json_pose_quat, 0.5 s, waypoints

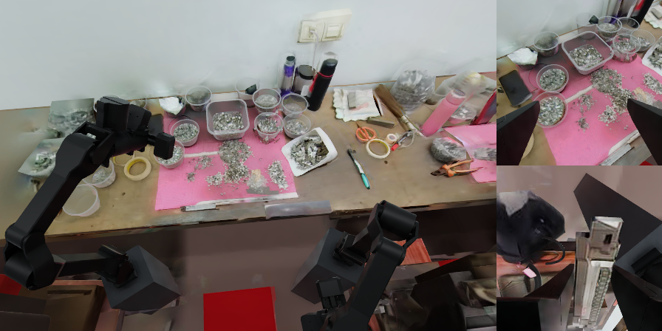R -174 -266 102, 17 -30 -94, 99 8 15, 28. L 309 186 317, 66 -37 -66, -48 -88 1, 86. Camera -192 -36 931, 52 -3 -85, -9 -100 -1
{"right": {"position": [-0.174, -0.266, 0.102], "rotation": [0.165, 0.677, 0.715, -0.052], "gripper": 0.028}, "left": {"position": [0.309, 0.186, 0.317], "rotation": [0.105, 0.883, -0.225, 0.399], "gripper": 0.086}}

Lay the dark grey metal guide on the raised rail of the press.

{"right": {"position": [-0.148, -0.383, 0.094], "rotation": [0.208, 0.693, 0.690, -0.007], "gripper": 0.000}}
